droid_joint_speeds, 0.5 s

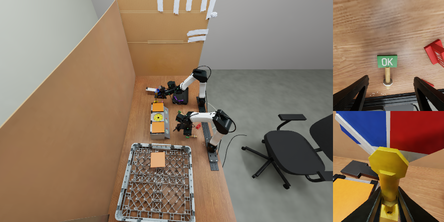R joints -6 100 43 40 -19 -6, 477 -249 166, 94 22 -26, 23 -97 1, 23. L joints -34 92 54 -57 6 -24, 188 100 69, -12 -4 -99, -17 -98 6, 71. Camera 379 622 1060, 0 -61 -79, -100 0 0

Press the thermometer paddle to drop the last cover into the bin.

[0.00, 0.00, 0.01, 0.00, 0.01, -0.01, 1.00, -0.01, 0.03, -0.06, 0.09, 0.00, 0.00, 0.22]
